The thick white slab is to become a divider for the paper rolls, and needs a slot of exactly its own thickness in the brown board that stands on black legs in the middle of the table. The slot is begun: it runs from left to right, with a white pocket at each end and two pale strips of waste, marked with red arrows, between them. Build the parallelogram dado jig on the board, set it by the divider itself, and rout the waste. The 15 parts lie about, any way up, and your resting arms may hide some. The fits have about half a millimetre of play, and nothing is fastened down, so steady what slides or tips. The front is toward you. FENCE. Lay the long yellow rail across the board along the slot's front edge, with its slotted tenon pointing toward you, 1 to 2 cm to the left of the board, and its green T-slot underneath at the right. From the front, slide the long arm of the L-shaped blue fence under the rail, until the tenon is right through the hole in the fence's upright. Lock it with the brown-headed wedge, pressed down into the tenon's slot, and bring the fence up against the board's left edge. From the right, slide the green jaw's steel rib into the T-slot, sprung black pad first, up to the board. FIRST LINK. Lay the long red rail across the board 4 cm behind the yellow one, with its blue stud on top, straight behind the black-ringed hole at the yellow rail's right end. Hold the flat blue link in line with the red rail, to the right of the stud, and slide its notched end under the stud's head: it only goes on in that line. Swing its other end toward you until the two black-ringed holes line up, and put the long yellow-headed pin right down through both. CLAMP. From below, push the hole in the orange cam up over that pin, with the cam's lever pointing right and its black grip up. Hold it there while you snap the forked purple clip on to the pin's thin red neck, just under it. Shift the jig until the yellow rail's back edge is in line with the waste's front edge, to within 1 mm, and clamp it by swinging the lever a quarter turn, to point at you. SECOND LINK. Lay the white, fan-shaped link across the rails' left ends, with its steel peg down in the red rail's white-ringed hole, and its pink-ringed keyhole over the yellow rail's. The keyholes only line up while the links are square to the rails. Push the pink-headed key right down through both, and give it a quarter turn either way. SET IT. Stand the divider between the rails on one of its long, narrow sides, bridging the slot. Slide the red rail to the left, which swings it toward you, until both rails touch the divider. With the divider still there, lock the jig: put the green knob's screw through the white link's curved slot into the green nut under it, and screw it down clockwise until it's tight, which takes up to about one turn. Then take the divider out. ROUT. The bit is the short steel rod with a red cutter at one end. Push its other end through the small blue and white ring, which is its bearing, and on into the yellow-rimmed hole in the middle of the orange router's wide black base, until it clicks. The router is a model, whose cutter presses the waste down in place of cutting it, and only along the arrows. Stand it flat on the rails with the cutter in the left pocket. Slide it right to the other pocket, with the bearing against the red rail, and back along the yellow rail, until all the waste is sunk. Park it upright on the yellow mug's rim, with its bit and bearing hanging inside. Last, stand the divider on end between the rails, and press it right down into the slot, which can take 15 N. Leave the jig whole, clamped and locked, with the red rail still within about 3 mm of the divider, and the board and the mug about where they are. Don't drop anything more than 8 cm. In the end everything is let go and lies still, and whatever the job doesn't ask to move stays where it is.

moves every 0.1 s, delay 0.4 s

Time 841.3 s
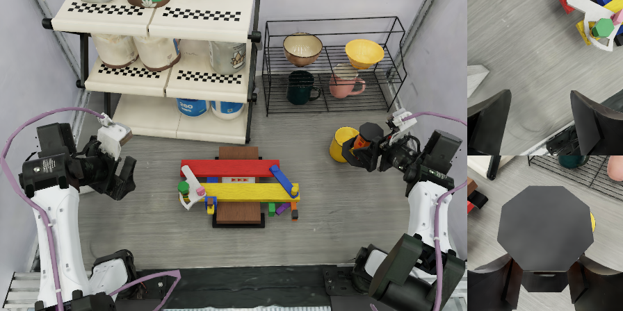C558 R584692375452530582587502550046 L432685347537574556585499447070

R517506507501509495490
R516506507501509495490
R516506506501508495490
R514505506501508495490
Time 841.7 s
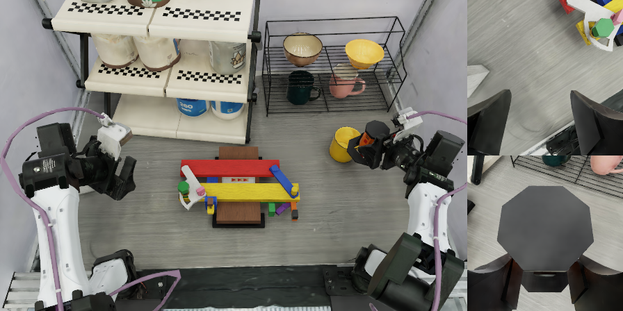C558 R588693377459530586591503542046 L432685347537574556585499447070

R512502505501506496490
R509500504501504497490
R505499503501502498490
R502500501
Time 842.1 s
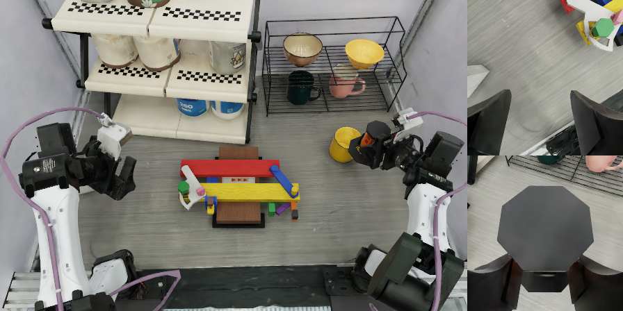C558 R590694377462531587592502539046 L432685347537574556585499447070

hold
hold
hold
hold
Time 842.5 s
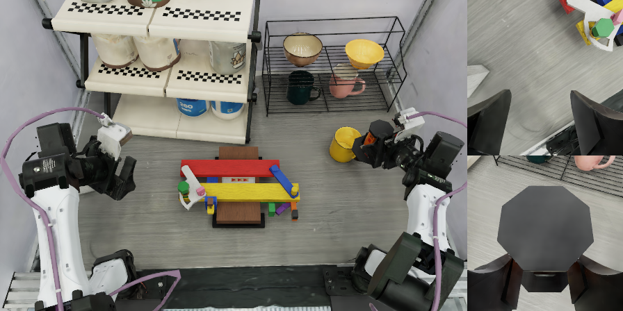C558 R592694378467531589594498535046 L432685347537574556585499447070

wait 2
R493501511
R487502523500498501490
R483502536
R481499545
R489490537503501499490
R495481538506503498490
R497474539508504497490
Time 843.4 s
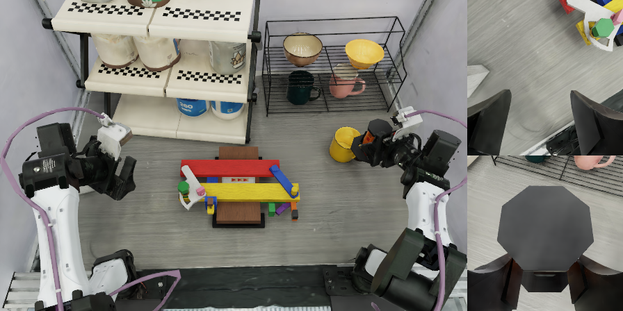C558 R591696381466533588593500536046 L432685347537574556585499447070

R496475538508503497490
R494479535507502498490
R498486525507502498490
R500490519507502498490
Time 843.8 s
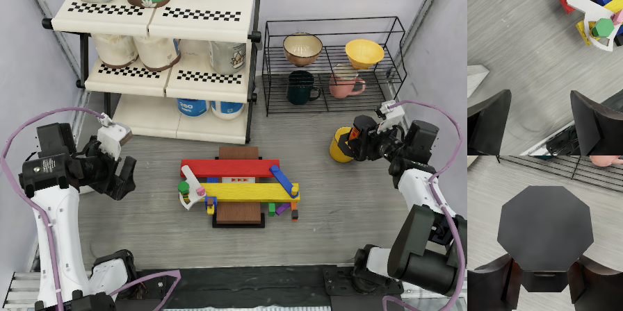C558 R586702389464537586593504537046 L432685347537574556585499447070

R500492514507501497490
R499496511507500498490
R497497508505500498490
R497501506504500499490
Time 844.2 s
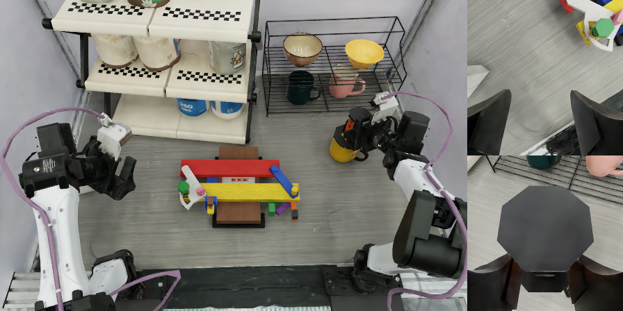C558 R584702396466536587593503536046 L432685347537574556585499447070

R496502505503499499490
R496502506503499499490
R496503505503499499490
R496503505503499499490
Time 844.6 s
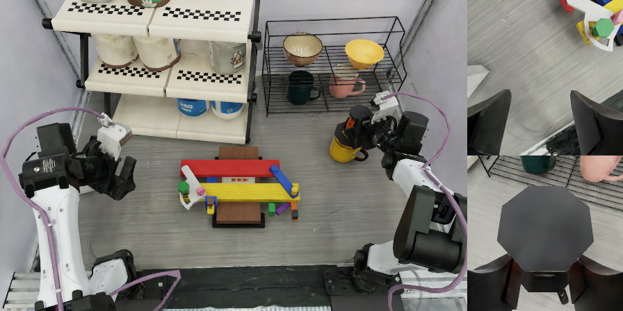C558 R585702398467534588594501535046 L432685347537574556585499447070

R496503504503499499490
R496500505503499498490
R496497505504499498490
R496494505504499498490
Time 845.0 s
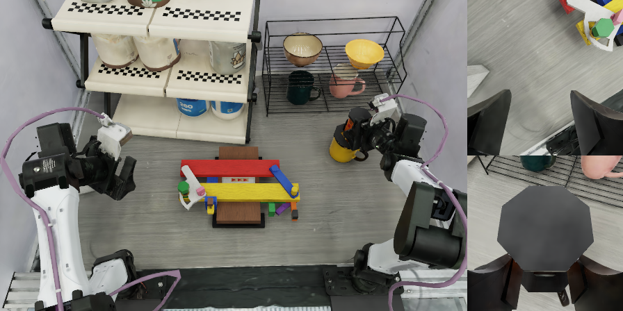C558 R585705398467534588594501535046 L432685347537574556585499447070

R496494505504499499490
R496495504503499499490
R496495504
R496496503
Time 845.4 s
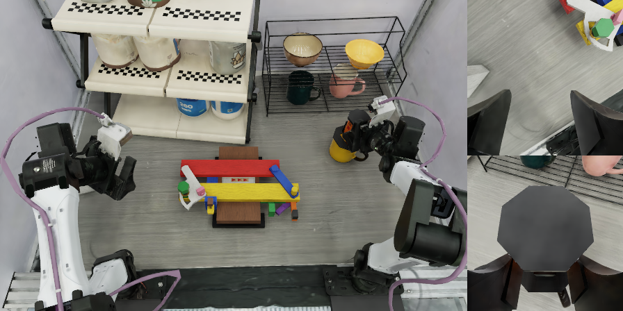C558 R585707398467534588594501535046 L432685347537574556585499447070

R497497502
R499498502
hold
hold
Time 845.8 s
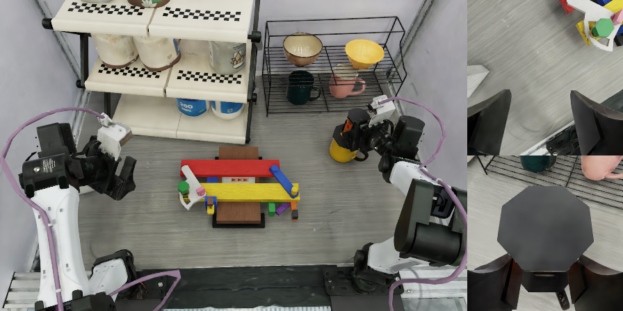C558 R584706398467532589594500535046 L432685347537574556585499447070

hold
hold
hold
R502502500
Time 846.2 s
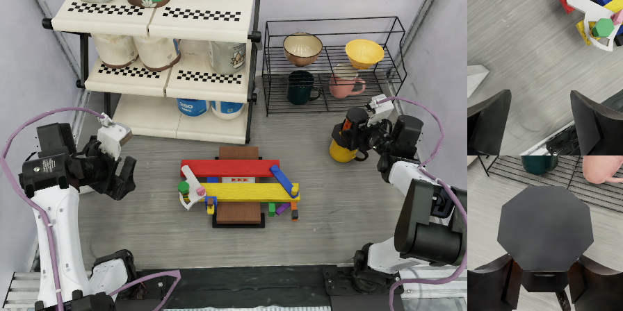C558 R584705399466531589593499536046 L432685347537574556585499447070

R503504499
R503505499
R503506498
R503507498
R502508498
R502508498
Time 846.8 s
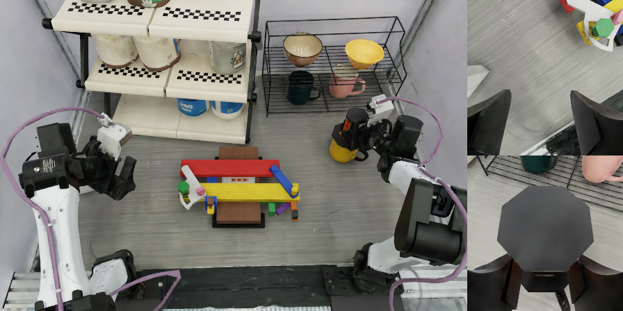C558 R584706399467532589594499535046 L432685347537574556585499447070

R502507498
R502507498
R502507498
R501507498
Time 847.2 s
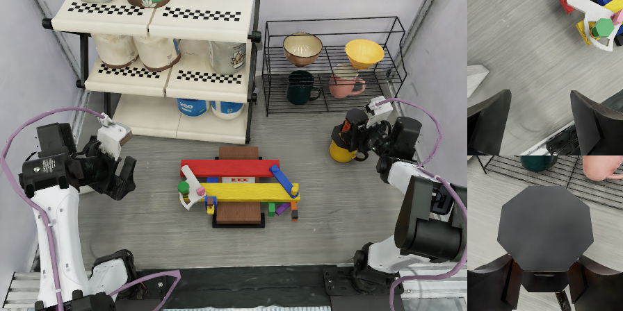C558 R584708399467532589594499535046 L432685347537574556585499447070

R501507497
R501507496
R501507495
R501507495
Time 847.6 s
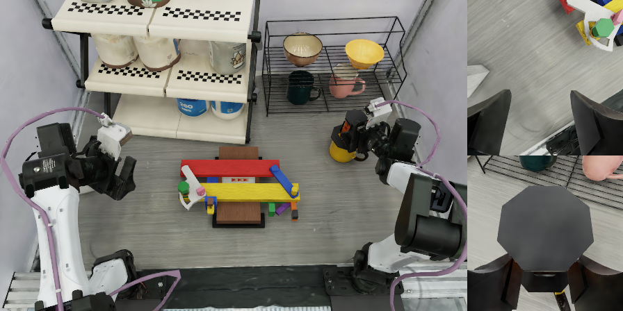C558 R584709399467531589594498535046 L432685347537574556585499447070

R500507495
R500507495
R500507495497500501490
R500507496497500501490
